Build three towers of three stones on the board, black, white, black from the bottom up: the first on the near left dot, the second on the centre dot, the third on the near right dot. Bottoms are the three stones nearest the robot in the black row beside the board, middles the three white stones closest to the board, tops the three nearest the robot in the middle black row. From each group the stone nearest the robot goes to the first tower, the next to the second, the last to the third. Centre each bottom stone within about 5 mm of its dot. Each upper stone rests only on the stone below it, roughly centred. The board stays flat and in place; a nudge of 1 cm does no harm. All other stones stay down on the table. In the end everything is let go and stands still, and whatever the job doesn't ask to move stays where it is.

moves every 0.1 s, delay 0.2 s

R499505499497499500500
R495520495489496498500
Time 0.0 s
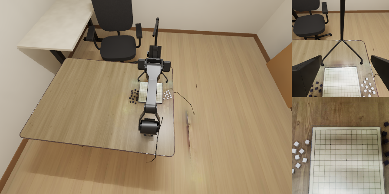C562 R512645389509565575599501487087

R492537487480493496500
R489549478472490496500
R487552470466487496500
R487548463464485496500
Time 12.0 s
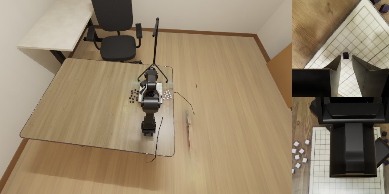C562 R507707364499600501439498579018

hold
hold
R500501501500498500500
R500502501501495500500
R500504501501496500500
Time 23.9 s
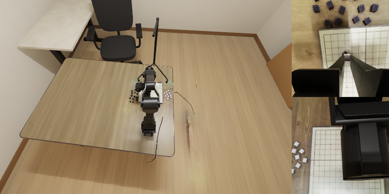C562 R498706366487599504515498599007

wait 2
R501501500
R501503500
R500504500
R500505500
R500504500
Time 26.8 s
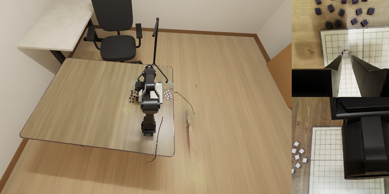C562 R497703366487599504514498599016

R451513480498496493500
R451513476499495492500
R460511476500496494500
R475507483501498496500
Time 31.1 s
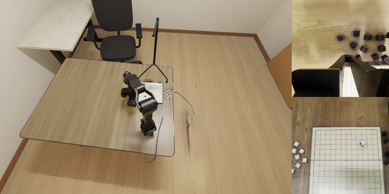C562 R479707359500600502518498598007

R538491513500519500500
R517496505500508500500
R503499501
hold
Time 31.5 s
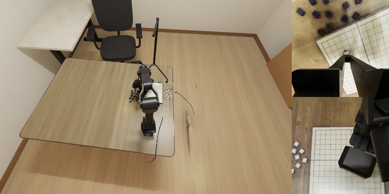C562 R497703367501600502548498588007

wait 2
R500502500
R500504500
R500505500
R500504500
R500504500
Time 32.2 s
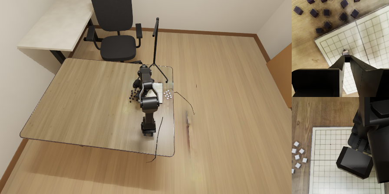C562 R497704367501600501549498587007

R500504500
R500503500
hold
hold
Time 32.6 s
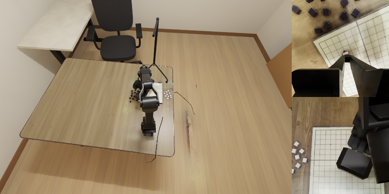C562 R497705367501600502549498587007

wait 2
R500500500500500500510
R500500500500500500510
R500500500500500500507
hold
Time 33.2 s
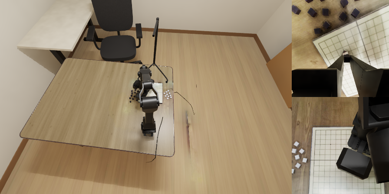C562 R497705367501600502549498587014

hold
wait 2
R500494500
R500488499
R500484500
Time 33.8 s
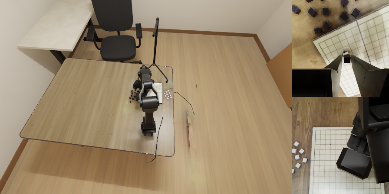C562 R497705367501600502549498587017

R500484500
R500489500
R500496500
hold
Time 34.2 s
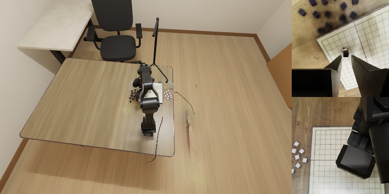C562 R497700367501600502549498587017

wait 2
R489506497500496500500
R465521489500487500500
R448533478499480500500
R456528478500483500500
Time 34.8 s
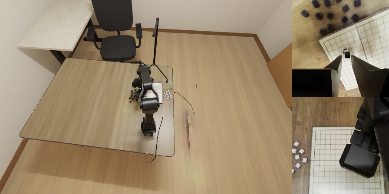C562 R494701366501600502545498589017

R480513488500492500500
R497503497
hold
hold
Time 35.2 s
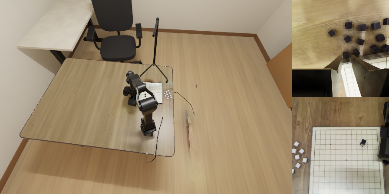C562 R480709359501600502528498596017

hold
R501502500
R501503500500498500500
R501504500
R500505500
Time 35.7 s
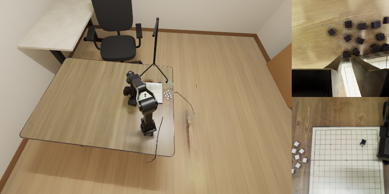C562 R481709359501600502528498596017

R500506500
R500505500
R500505500
R500505500
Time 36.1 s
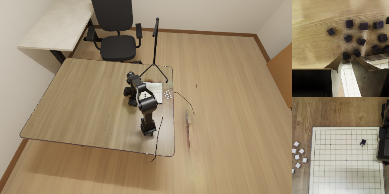C562 R481711359501600502526498597017

R500505500
R501503500
hold
hold
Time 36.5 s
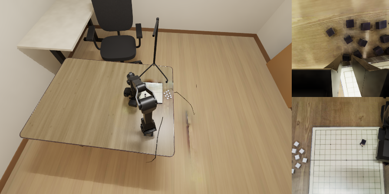C562 R481713359501600502526498597017

hold
R500500499499500500490
R500500499499500500490
hold
hold
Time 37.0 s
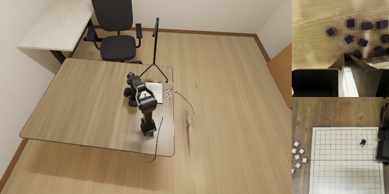C562 R481713359501600502526498597008

hold
R500494500
R500488500
R500485500
R500485500
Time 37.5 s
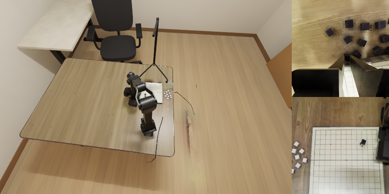C562 R481712360500600502526498596008

R500489500
R499489499
R500487499
R500484500
